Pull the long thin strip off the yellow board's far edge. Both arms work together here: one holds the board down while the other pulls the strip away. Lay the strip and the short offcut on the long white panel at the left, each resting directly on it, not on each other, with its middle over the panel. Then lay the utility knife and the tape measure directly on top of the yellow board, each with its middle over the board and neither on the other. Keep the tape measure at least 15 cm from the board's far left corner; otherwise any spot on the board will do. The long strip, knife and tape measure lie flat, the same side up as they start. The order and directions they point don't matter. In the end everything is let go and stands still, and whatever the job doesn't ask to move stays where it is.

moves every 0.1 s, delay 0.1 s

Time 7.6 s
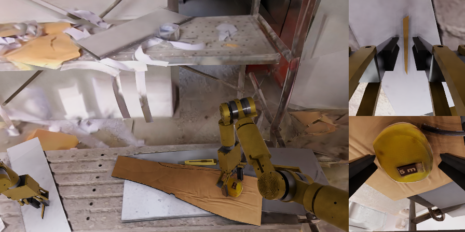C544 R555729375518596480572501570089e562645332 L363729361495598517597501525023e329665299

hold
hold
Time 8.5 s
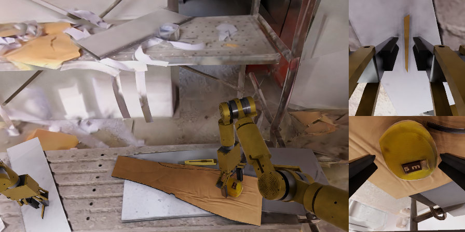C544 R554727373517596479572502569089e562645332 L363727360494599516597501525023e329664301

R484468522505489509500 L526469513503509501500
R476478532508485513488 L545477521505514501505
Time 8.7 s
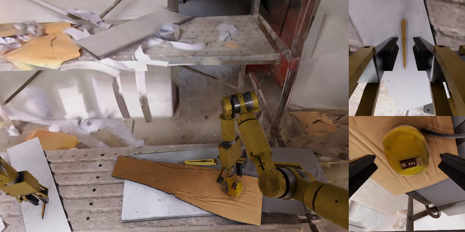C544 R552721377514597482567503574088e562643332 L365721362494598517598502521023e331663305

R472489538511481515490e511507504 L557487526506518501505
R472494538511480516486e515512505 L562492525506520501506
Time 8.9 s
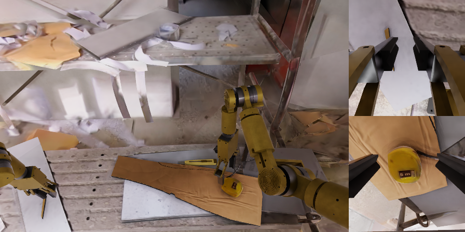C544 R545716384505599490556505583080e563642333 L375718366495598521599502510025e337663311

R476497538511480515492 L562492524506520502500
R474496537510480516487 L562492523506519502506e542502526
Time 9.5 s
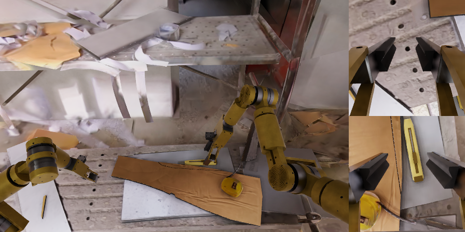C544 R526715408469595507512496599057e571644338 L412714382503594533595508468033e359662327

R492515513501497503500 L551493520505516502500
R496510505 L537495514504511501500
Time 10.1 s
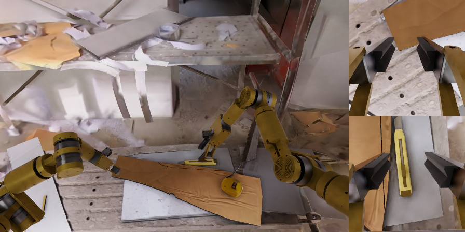C544 R523719413464593508506494600054e574640341 L432711390509592538585512449036e370659333

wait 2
R500510500
R500520501
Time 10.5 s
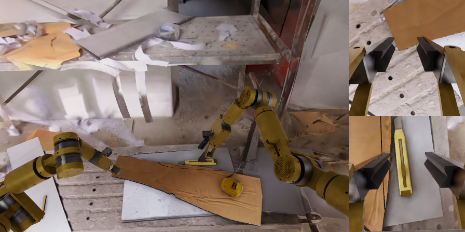C544 R523719413464593508506494600054e574641341 L432711390509592538585513449036e370659333

R500525500500501500500
R500525499e500512496
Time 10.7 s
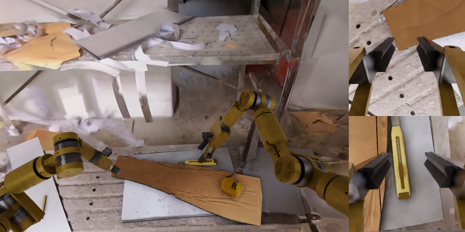C544 R523723414464593509506493600054e575642341 L432711390509592538585513449036e370659333

R500517498
R500508498
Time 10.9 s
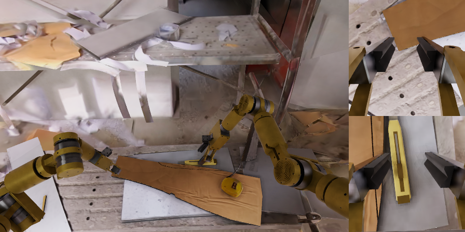C544 R523728414464593509507493600054e575644340 L432711390509592538585513449036e370659333

R500503499500500500460
R500502499500499500460
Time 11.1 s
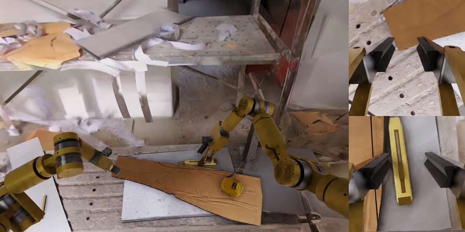C544 R522729414464593509507493600048e575644340 L432711390509592538585513449036e370659333

R500501499500499500470
R500500500500500500488
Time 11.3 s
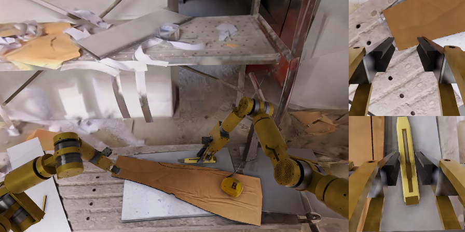C544 R522729414463593509506493600024e575644340 L432711390509592538585513449036e370659333

R500500500500500500488
R500501500500500500488
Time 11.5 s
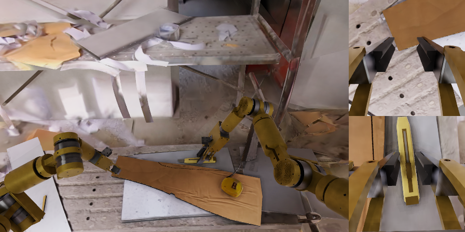C544 R522729414463593509506493600024e575644340 L432711390509592538585513449036e370659333

R500492500
R500483500
R500480501
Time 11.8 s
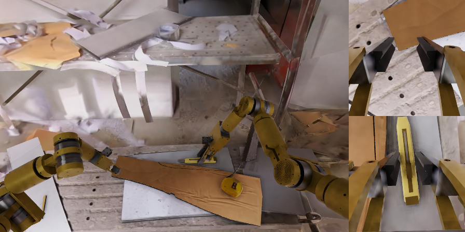C544 R523728413464593508506494600024e575644340 L432711390509592538585513449036e370659333

R500479501
R499487501
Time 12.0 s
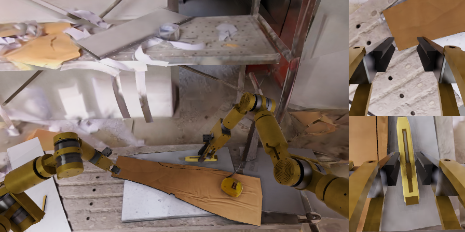C544 R523724413463593508506494600024e575643340 L432711390509592538585513449036e370659333

R499496502
hold
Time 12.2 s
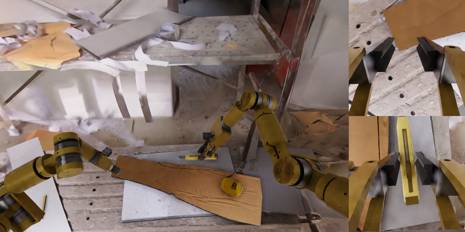C544 R523721413463593508506494600024e574642340 L432711390509592538585513449036e370659333

hold
hold
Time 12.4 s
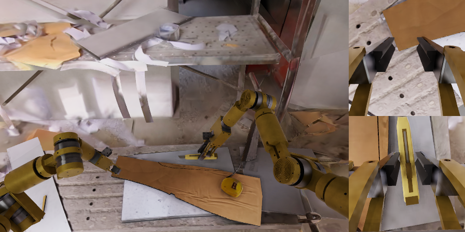C544 R523721413463593508506494600024e574642340 L432711390509592538585513449036e370659333

hold
R498499492500501500490
R496499485500502500490
R491502469500504500490
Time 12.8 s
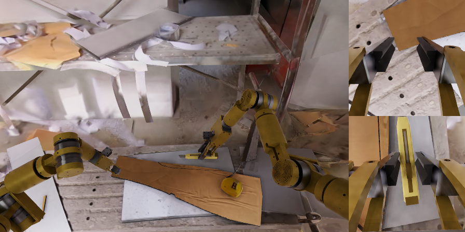C544 R523720412464593509508493599024e573645338 L432711390509592538585513449036e370659333

R489501458501505500490
R484503446501505501490
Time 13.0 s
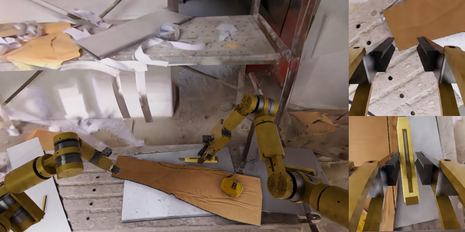C544 R522719406464593511512493599024e569653332 L432711390509592538585513449036e370659333

R483503441501506501490
R484507445500505501490e494539459
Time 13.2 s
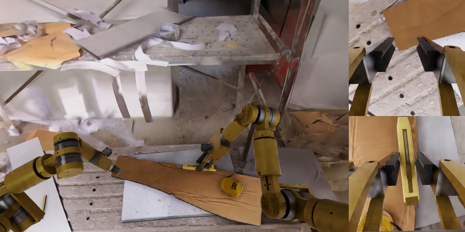C544 R519719395464592514516492598024e565662323 L432711390509592538585513449036e370659333

R486510451500505501490e503534466
R496516472
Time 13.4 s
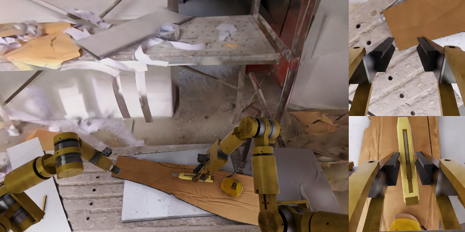C544 R515720384464592515521492597024e564670315 L432711390509592538585513449036e370659333

R498519487
R499514495
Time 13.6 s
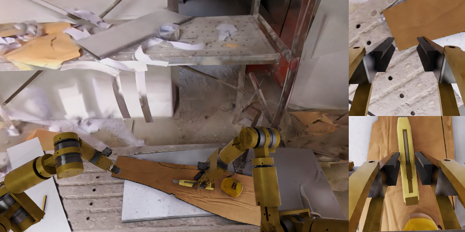C544 R515724379465592516523492597024e565674311 L432711390509592538585513449036e370659333

R500508497e516508504
R500503499500500500518e519506508
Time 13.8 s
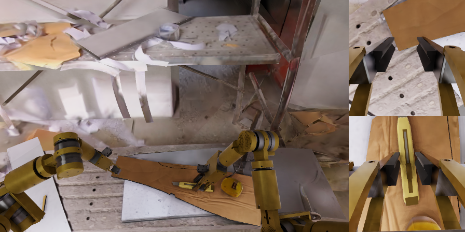C544 R514726378464592516523492597024e566676310 L432711390509592538585513449036e370659333

R506503502501500499518
R502501501500500500515
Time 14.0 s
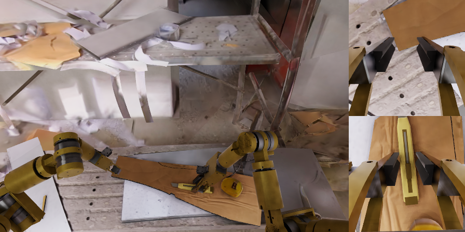C544 R514726378464592516522492597032e569677311 L432711390509592538585513449036e370659333

hold
hold
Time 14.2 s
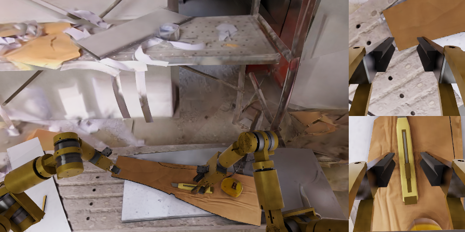C544 R515726378464592516522492597040e570677311 L432711390509592538585513449036e370659333

hold
hold
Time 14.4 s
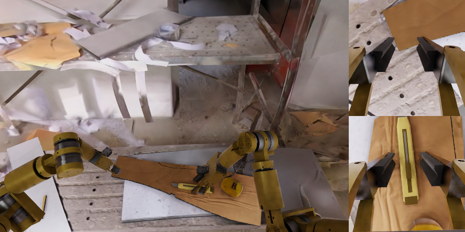C544 R515727378464592516522492597040e570677312 L432711390509592538585513449036e370659333

R500492500 L510500504501505500500
R500484500 L520500507502509499500
R503484508500500500492 L538500513504516497500
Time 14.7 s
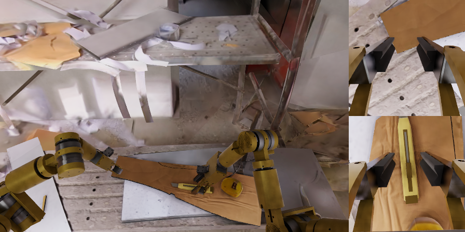C544 R515725377464592515522492597040e569676312 L435711391511592538583513445036e371659333

R506488515501500500492e511491519 L552500519505523496500
R513499528501500500469e518492523 L559500521505526496500
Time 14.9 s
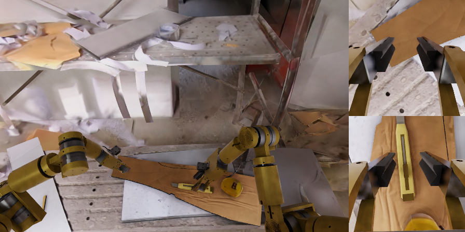C544 R515722379464592516522492597036e570674315 L445711394520590539574513434036e372658334

R522509540500500499475 L562500522506527496500
R515516526500501499477 L563500522506527495500
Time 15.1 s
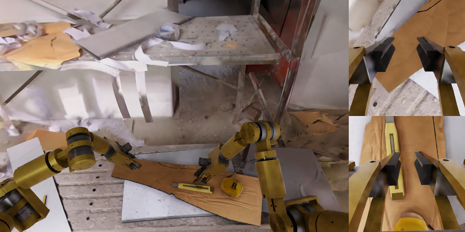C544 R518722385464592516521492597014e573673319 L458711399530587538558514420036e375657335

R506519509500501500494 L564499522506527495500
R501516500 L561501522505524496500
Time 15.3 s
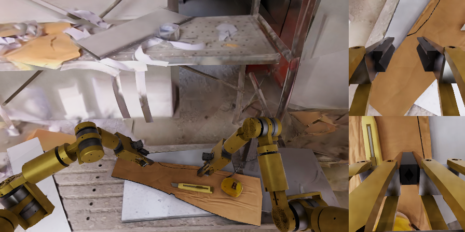C544 R521725391465592517523491597000e575672322 L471712404541584534540517410036e380655337

R501510499 L558504521505522496500
R500505499 L539510514503513497500
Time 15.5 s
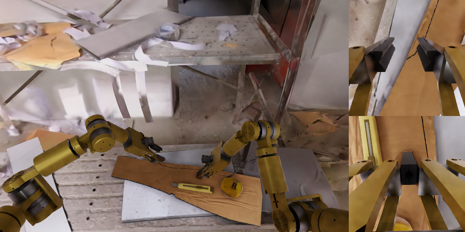C544 R520728391464592516522491597000e576673321 L484713409549582529523520405036e387652338

R500504499 L521516507500503499500
R500503499 L509511501
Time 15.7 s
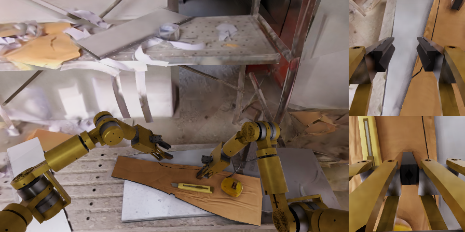C544 R520728391464592517522491597000e576674320 L491714412553580527517521404036e393651339

L504504498
hold
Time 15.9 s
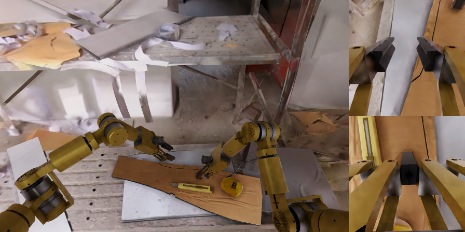C544 R520729391464592517523491597000e576674320 L492716412553581527516521404036e395651339

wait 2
L500510501
L501520501
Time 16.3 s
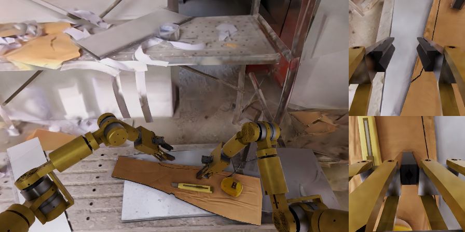C544 R520729391464592517523491597000e576674320 L492717412553580527516521404036e395651339

L500526499
L500526498
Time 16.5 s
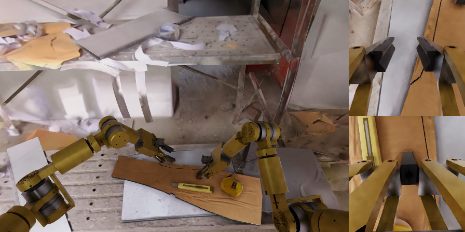C544 R520729391464592517523491597000e576674320 L493721412553580527517521404036e395653338

L500519498
L500511498
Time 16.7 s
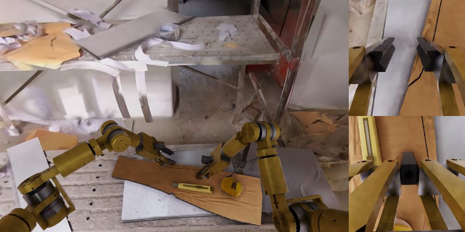C544 R520729391464592517523491597000e576674320 L493726412553580527517521404036e396655337

L500505502
L501503504
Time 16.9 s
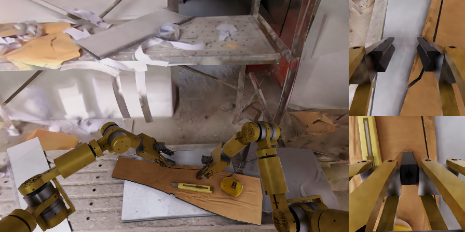C544 R520729391464592517523491597000e576674320 L493727413553580527517522404036e396655337

L502501508
L502501512
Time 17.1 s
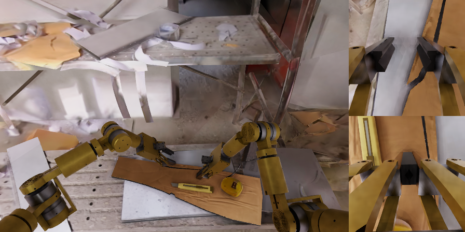C544 R520729391464592517523491597000e576674320 L493727414553580527517521404037e398654337

L502501514
L502500514
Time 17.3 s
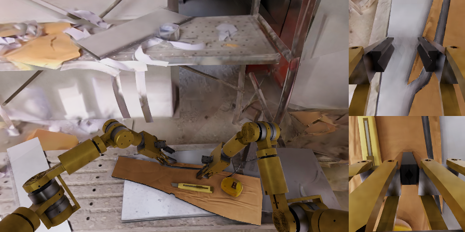C544 R520729391464592517523491597000e576674320 L494727416554580527517521404038e401652337

L501493508
L500486502
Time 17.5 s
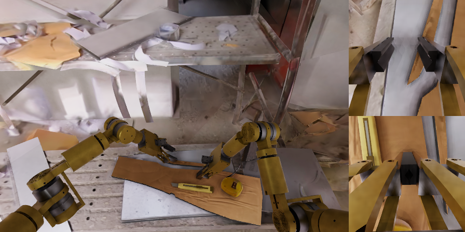C544 R520729391464592517523491597000e576674320 L494727418554580526517521404038e404650338

L499487489492495498500
L499488478484490496500
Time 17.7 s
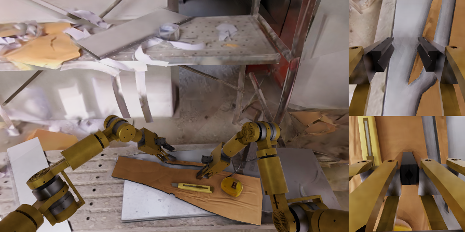C544 R520729391464592517523491597000e576674320 L493726417553581525518518403038e404649338

L499498484490494497500
L500508494
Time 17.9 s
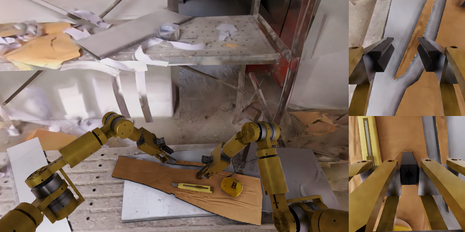C544 R520729391464592517523491597000e576674320 L493724413554582520525507403038e403648339

L499509497
L500503498
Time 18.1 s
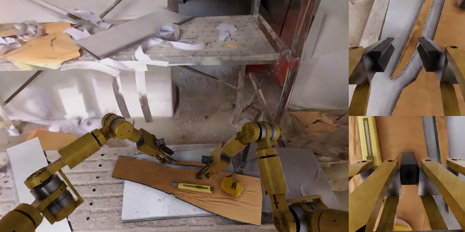C544 R520729391464592517523491597000e576674320 L493725412554582519525506403038e402649338

hold
hold
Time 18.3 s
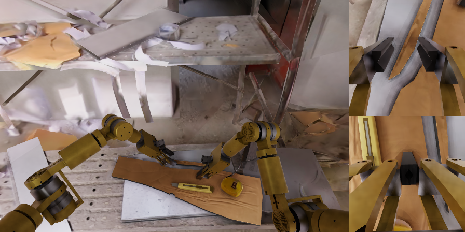C544 R520729391464592517523491597000e576674320 L493726411554582519525506403038e402650338

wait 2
L499506500500504501500
L497511500500507501500
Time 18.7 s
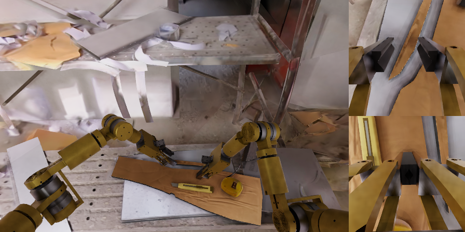C544 R520729391464592517523491597000e576674320 L493726412554582519524507403038e403649338

L500508500500504500500
L501505500
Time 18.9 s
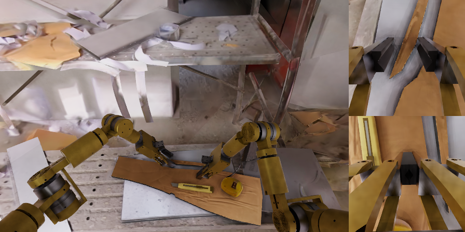C544 R520729391464592517523491597000e576674320 L492729412554582516519507402038e405648338

L501504499500500500486
L501501500500500500486
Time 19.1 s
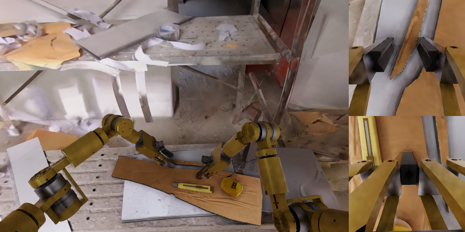C544 R520729391464592517523491597000e576674320 L492729412555582516519507402036e406648338

L501500499500500500479
L500501500500500500487
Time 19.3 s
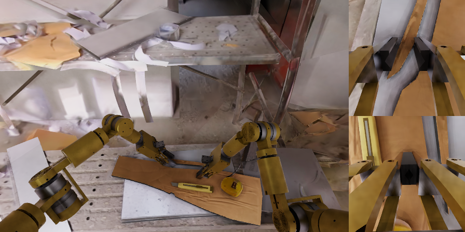C544 R520729391464592517523491597000e576674320 L493729412555582516519507402024e406648338

L500501500500500500491
hold
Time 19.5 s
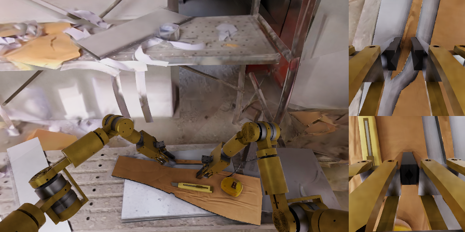C544 R520729391464592517523491597000e576674320 L493729411555582516519506402016e406648338

L499496500
L499491500
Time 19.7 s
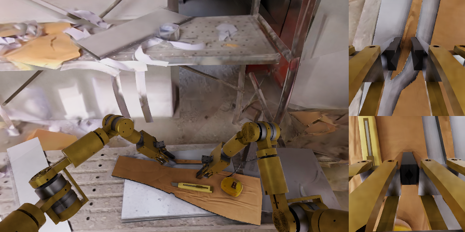C544 R520729391464592517523491597000e576674320 L493729412555582516519507402016e406648338

L500482500500500500506
L500476500
